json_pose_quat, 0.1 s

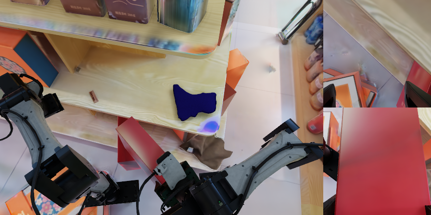R 7 11 489, 52 38 -76, 59 -81 0, 68. L 291 423 453, 41 19 -89, 42 -91 0, 70. Camera -89 25 1103, 47 -3 -88, -10 -100 -2
{"right": {"position": [0.007, 0.011, 0.489], "rotation": [0.106, -0.892, -0.293, -0.327], "gripper": 0.068}, "left": {"position": [0.291, 0.423, 0.453], "rotation": [0.051, -0.949, -0.210, -0.228], "gripper": 0.070}}

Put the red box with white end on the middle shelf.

{"right": {"position": [0.028, 0.022, 0.540], "rotation": [0.132, -0.861, -0.318, -0.375], "gripper": 0.027}}
